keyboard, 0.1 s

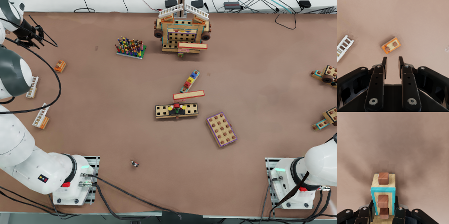R 924 1020 529, -43 86 26, -52 0 -86, 32. L -643 834 639, 0 100 8, 77 -5 63, 23. Camera 1044, -1 95 33, 100 1 0

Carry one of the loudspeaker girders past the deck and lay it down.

R> a1 r3 x32 L> d3 s1 z3
